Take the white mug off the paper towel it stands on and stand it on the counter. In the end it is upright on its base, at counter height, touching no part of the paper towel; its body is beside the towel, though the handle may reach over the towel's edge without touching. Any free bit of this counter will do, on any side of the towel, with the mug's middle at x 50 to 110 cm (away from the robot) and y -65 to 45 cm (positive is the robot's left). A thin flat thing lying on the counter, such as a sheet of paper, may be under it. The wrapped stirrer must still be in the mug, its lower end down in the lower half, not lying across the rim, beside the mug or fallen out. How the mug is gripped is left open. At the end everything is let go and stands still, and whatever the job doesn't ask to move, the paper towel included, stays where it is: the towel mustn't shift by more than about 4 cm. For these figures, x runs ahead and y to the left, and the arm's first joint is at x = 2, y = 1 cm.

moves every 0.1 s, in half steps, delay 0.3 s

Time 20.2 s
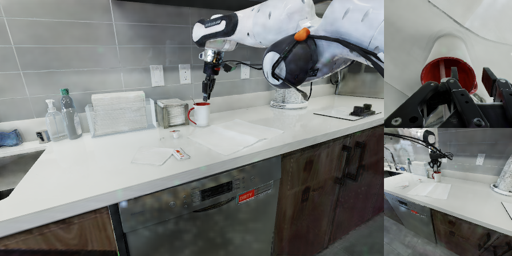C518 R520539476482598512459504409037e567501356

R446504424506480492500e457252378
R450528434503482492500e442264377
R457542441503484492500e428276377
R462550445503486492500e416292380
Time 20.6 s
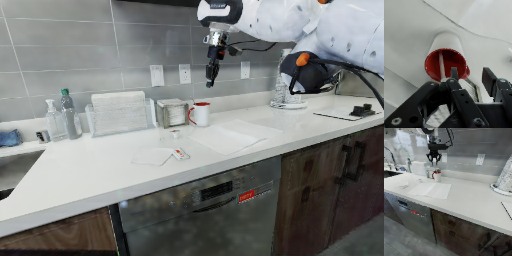C518 R520525471480597513460504408037e576496357

R466554449500486492500e408308383
R469560449500488492500e404326387
R473566451499490493500e402346394
R480572452496492493500e405366403
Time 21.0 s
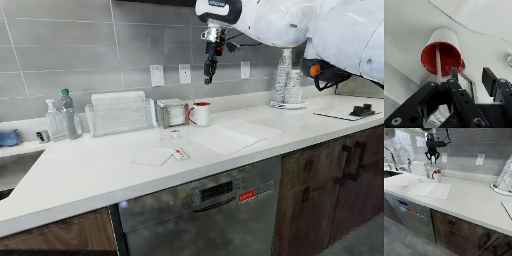C518 R518522470481597514463506407037e579488355

R484580453496494493500e411384411
R490586453493496493500e421402421
R494590455492498494500e432416429
R500590458492500494500e445428439
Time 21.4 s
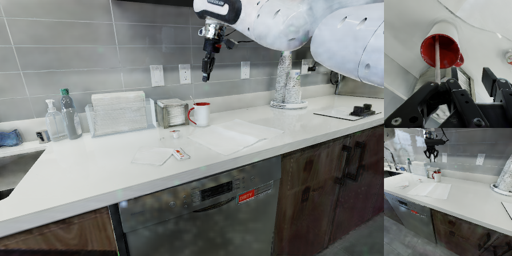C518 R515519469481597516466509406037e576480351

R501588459490500496500e457436446
R501586459490500499500e463438449
R499574465494500500500e465440451
R496548473e465436448
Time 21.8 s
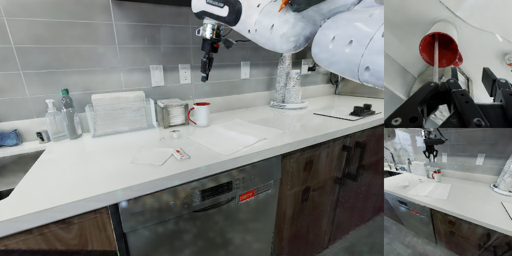C518 R515521468483597515468509406037e572476349

R496524479e466434446
R493508482507498504500e465430445
R494506483507498504500e466430443
R494506483507498504500e465430445
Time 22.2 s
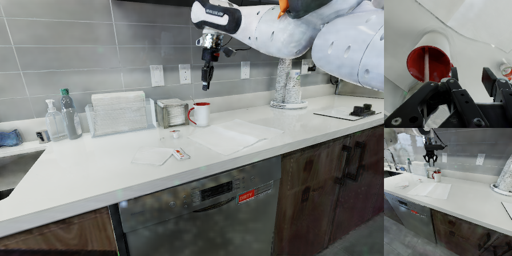C518 R516530466485598510467504406037e571477349

R494506483507498504500e465430445
R496510484507498504500e465430445
R496512484506498503500e465432445
R496516484506498503500e465434445
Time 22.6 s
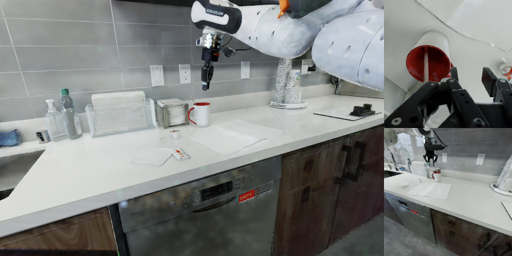C518 R515529466485598510467504406037e571477349

R497518486507498501500e463434446
R497518486507498501500e463434446
R499518487507498501500e463434446
R499518487507498501500e463434446
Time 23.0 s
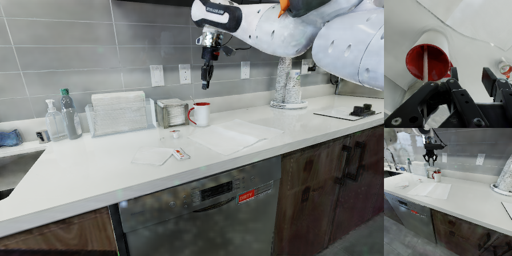C518 R515528465484598509467504406037e571477349

R499518487507500501500e465434448
R501518487507500501500e466434446
R501518487507500501500e466434446
R501518487507500501500e466434446
R501518487507500501500e466434446
R501518487507500501500e466434446
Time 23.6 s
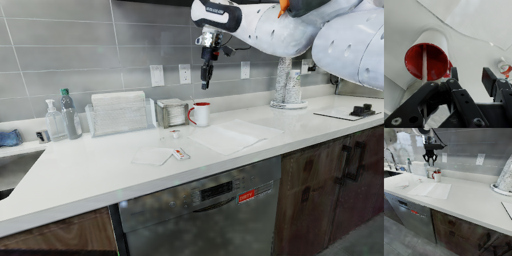C518 R515528465484598509467504406037e571477349

R501518487507500501500e466434446
R501518487507500501500e466434446
R503518489507500501500e466434446
R503518489507500501500e466434446
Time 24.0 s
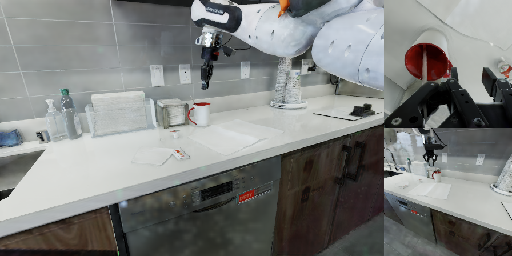C518 R515528465484598509467504406037e571477349

R503516489507500501500e466434446
R503516489507500501500e466434446
R503516489507500501500e466434446
R503516489507500501500e466434446
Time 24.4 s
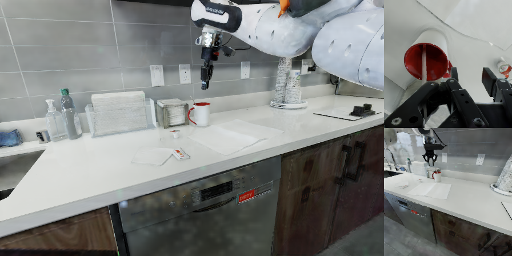C518 R515528465484598509467503406037e571477349

done
